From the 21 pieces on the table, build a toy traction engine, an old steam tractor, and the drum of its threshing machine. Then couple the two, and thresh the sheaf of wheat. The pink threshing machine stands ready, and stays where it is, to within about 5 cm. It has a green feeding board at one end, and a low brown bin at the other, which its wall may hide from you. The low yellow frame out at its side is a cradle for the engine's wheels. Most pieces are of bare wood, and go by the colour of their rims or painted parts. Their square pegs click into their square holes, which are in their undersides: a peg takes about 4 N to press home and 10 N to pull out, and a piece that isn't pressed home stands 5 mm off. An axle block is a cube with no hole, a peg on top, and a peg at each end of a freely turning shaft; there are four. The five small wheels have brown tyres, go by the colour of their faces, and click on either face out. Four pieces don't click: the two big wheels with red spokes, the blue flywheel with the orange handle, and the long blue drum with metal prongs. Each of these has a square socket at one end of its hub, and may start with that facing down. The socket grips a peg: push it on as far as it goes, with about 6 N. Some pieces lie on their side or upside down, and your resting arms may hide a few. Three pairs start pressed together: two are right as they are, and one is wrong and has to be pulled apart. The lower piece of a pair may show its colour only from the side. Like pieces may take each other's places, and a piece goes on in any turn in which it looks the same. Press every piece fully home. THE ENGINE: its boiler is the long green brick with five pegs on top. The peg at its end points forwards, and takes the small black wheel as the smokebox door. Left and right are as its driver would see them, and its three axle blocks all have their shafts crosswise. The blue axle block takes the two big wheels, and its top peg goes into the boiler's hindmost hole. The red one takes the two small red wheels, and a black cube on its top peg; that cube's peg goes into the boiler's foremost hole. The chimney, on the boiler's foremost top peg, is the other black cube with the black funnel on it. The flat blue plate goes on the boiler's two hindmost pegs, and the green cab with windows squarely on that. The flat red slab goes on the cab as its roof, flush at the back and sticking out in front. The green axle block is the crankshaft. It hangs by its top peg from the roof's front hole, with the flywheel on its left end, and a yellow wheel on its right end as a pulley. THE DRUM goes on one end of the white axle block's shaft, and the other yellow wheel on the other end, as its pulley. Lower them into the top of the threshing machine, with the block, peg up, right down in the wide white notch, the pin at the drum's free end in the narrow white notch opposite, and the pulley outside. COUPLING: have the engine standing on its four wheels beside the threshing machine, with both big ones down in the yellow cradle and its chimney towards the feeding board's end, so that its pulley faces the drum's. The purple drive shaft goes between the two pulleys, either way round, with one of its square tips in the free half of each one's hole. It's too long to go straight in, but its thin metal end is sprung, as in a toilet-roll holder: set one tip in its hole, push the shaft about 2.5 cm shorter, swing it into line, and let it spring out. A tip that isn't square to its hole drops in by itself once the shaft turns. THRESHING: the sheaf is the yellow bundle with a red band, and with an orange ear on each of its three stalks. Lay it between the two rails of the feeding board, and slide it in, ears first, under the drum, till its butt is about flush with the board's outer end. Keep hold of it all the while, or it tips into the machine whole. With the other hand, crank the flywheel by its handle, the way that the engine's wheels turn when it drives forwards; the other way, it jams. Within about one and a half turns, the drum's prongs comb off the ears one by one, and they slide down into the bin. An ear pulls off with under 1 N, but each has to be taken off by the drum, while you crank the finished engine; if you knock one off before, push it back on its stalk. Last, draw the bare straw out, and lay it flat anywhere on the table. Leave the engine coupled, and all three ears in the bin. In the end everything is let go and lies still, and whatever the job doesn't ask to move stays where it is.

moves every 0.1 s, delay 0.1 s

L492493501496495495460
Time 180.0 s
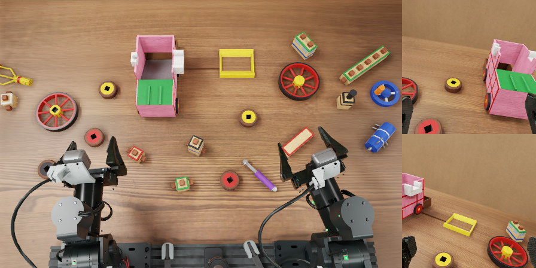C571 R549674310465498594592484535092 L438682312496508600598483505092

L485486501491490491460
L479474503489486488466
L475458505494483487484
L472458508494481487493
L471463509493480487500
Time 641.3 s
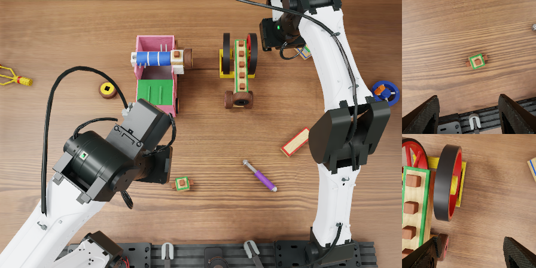C571 R544687374490595529599505515053 L475670294515595528598490484050

R519503515505482505500
R522506517506480505500
R518505513505484505500
R519508512505484504500
R518508514507483504500
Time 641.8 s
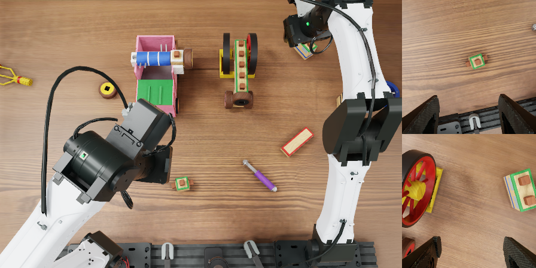C571 R557690380484593532595507529053 L475670294515595528598490484050

R522511515508482504500
R518511509505485504500
R517516508505485504500
R516521510506484504500
R517524510506484503500
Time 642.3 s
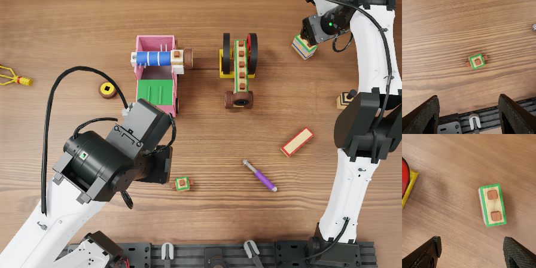C571 R569693387478589539591504542053 L475670294515595528598490484050

R513526503503487503500
R504528502502489503500
R495526503501490504500
R491525503500491504500
R491524502499493504500
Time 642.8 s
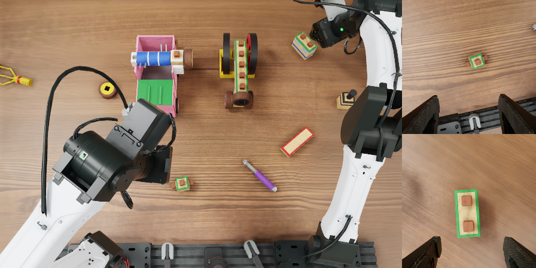C571 R576701391475587542586500551053 L475670294515595528598490484050

R493519501500494504500
R493515500500495504500
R493515499500495504500
R494517499499496504500
R494519498498496504500
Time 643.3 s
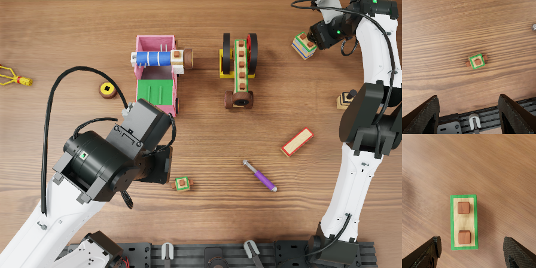C571 R576705393474586544584498554053 L475670294515595528598490484050

R494518498498496504500
R494513498499496504500
R494508498500496504500
R494506497500497504500
R493506496499497505500
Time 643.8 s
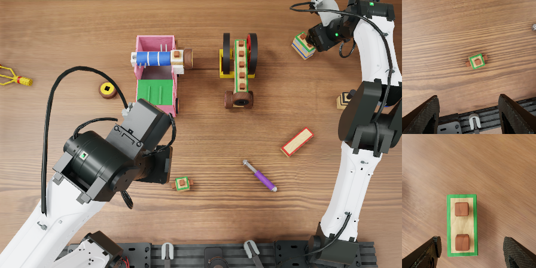C571 R577708394474586543584499554053 L475670294515595528598490484050

R493506495498497505500
R493505495499497504500
R494506496499497503500
R496505496499498502500
R498499500
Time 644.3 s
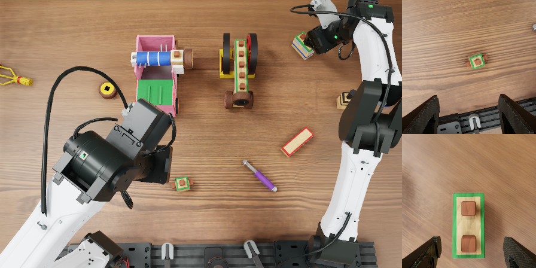C571 R575710393470586541583502556053 L475670294515595528598490484050

hold
hold
hold
hold
R496507504
R492514508
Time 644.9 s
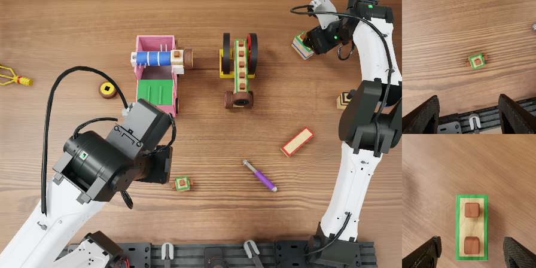C571 R575710393469585542582502557053 L475670294515595528598490484050

R491515506
R491521505
R490519507
R489515507
R488512508
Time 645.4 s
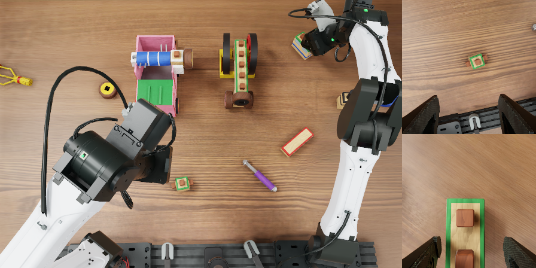C571 R575716395469585542582502557053 L475670294515595528598490484050

R489507510
R490504511
R492501511
R492500512
R492501512
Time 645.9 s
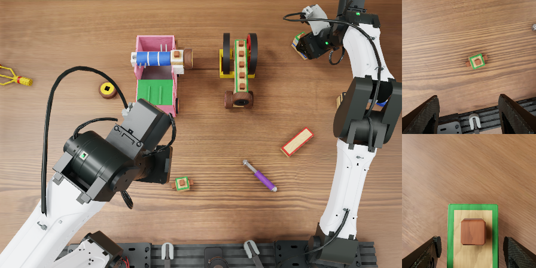C571 R573721395468586540582504557053 L475670294515595528598490484050

R492501512
R492500510
R493497509
R494495508
R494494508
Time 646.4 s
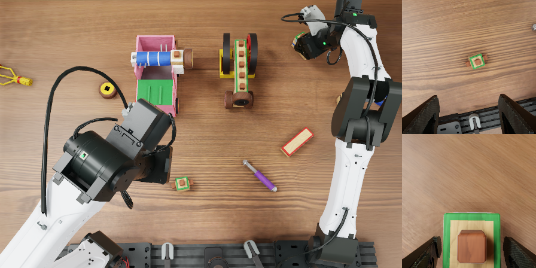C571 R572723397468586540582504557053 L475670294515595528598490484050

R494495508
R494495508
R495496506
R498499503
hold
R502500501
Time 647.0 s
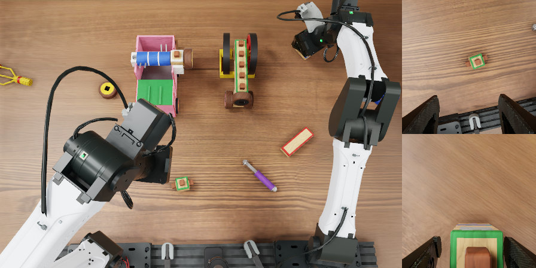C571 R570722399469586541582502557053 L475670294515595528598490484050

hold
hold
R500500500499500501460
R500500499499500501460
R500501498499500501468
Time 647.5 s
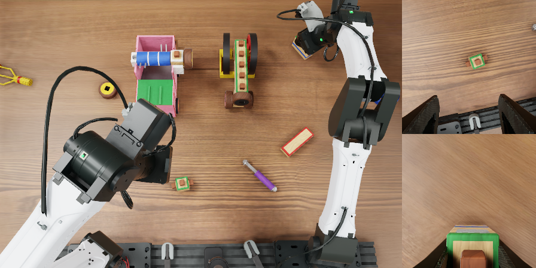C571 R571721399470585542583502556031 L475670294515595528598490484050

R500501498499499501470
R500501498499499501470
R500501498499499500470
hold
hold
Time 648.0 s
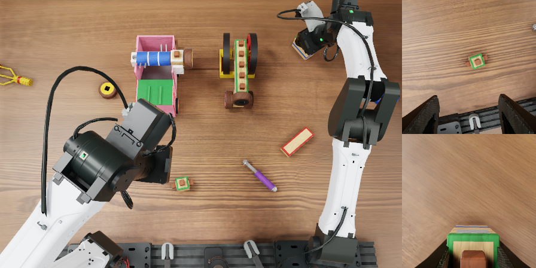C571 R571722399470586541583502556031 L475670294515595528598490484050

hold
hold
R500494500 L508501513503499498500
R500488500 L516502526505498496500
R500482502501500500490 L521504534506498496500
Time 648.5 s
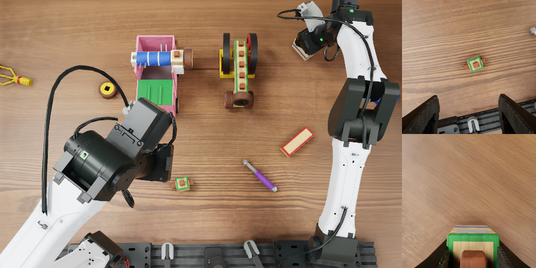C571 R571721398469587540582503557031 L477670296516594530598488483050

R500483504 L513504524503498498500
R496477506504502500490 L513502525504498497500
R491472506504503500490 L517499531507497495500
R489463508504504499490 L521500537507497495500
R489463509505504499490 L514501526504498497500
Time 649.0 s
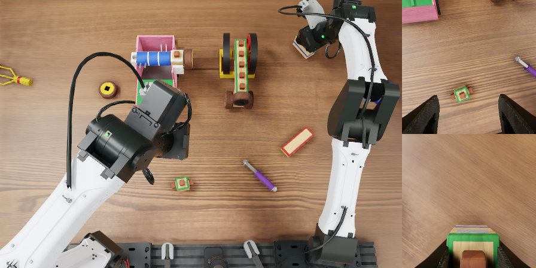C571 R570718398469587539583504556031 L485672309522590538597484484050

R484459511507506498490 L514499527505498496500
R481462507505508499490 L518495533508497494500
R478451508507510498490 L522497539509497494500
R483450508508508498490 L515498528506498496500
R482442506509510499490 L514498528506498496500
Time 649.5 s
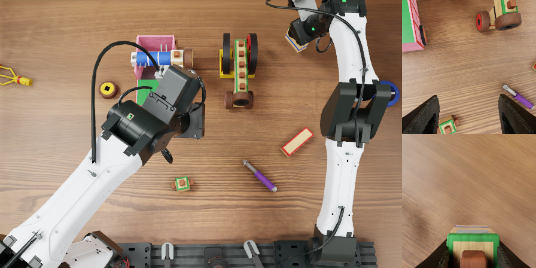C571 R562712400472587541586503552031 L494675321526586545596479484050

R481434505510512499490 L516495534509497495500
R477428504510514499490 L520497540509497494500
R481437503510511499490 L513498529506497496500
R479442501509512500490 L512498530507497496500
R478444497508514501490 L515496535509497494500
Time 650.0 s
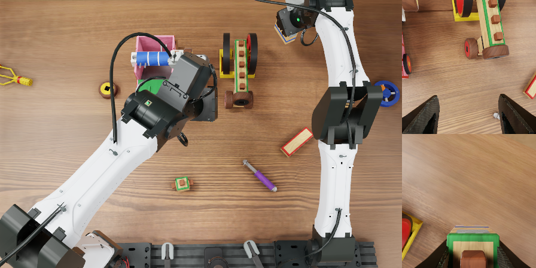C571 R553702401476585546590502544031 L501676333531579552595474483050

R475443495508516501490 L518499541509496494500
R480449495507513501490 L512501529506497496500
R479453490506514501490 L512500530507497496500
R478457486504516502490 L515497535509497494500
R475456483504518502490 L517502541510496494500
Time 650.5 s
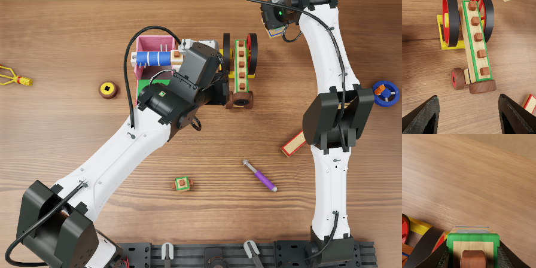C571 R542693400481584551595502532031 L509677345537570561593467482050

R480459486505515502490 L511503530506496496500
R480466481503516501490 L503499518503497498500
R482473477501518501490 L499492511503497499500
R482475475501519501490 L499488510504498499500
R485474479502516501490 L499490509504498499500
